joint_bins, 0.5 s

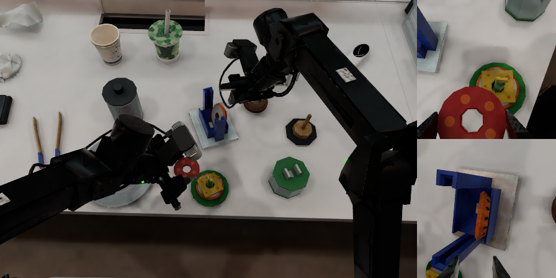R joints 20 127 120 -68 -23 0, 435 -77 121, 6 44 -90, 39 -84 -38, 27. L joints -38 83 49 -14 17 19, 273 37 104, 31 -62 -72, -89 -46 2, 54. Camera 8 -6 737, 47 -1 -88, 1 -100 2

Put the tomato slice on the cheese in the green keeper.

130 136 138 124 129 139 76 109 140 131 141 116 114 152
